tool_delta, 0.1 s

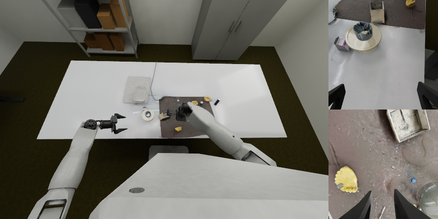R 111 793 228, -15 99 1, 7 0 100, 27. L -292 759 173, 79 58 20, 25 -1 -97, 89. Base. Head 0 69. Camera 894, 0 94 35, 100 0 0

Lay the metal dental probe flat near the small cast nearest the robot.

R485495497500498506501 L500500500500500500501 B500500500
